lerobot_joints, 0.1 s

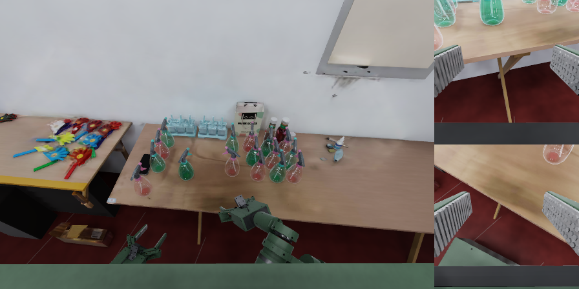R joints 103 -100 27 98 -15 -82 -144, 443 -55 226, 55 27 -79, 44 -90 0, 76. L joints -42 -98 106 -95 31 -17 -8, 391 255 104, 86 -34 -38, -37 -93 0, 85. Torso joints 368. Base. Camera 111 0 926, 69 0 -73, 0 -100 0
{"right_j1.pos": 103.3, "right_j2.pos": -99.6, "right_j3.pos": 27.5, "right_j4.pos": 97.9, "right_j5.pos": -15.2, "right_j6.pos": -81.9, "right_j7.pos": -143.7, "right_grip.pos": 89, "left_j1.pos": -42.0, "left_j2.pos": -97.9, "left_j3.pos": 105.7, "left_j4.pos": -95.5, "left_j5.pos": 31.2, "left_j6.pos": -16.7, "left_j7.pos": -8.0, "left_grip.pos": 100, "t1.pos": 368.0, "forward.pos": 0.0, "left.pos": 0.0, "turn_left.pos": 0.0}

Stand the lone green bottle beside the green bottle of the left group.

{"right_j1.pos": 103.3, "right_j2.pos": -99.6, "right_j3.pos": 27.5, "right_j4.pos": 97.9, "right_j5.pos": -15.2, "right_j6.pos": -81.9, "right_j7.pos": -143.7, "right_grip.pos": 88, "left_j1.pos": -42.0, "left_j2.pos": -97.9, "left_j3.pos": 105.7, "left_j4.pos": -95.5, "left_j5.pos": 31.2, "left_j6.pos": -16.7, "left_j7.pos": -8.0, "left_grip.pos": 100, "t1.pos": 368.0, "forward.pos": 8.9, "left.pos": -3.7, "turn_left.pos": 0.2}
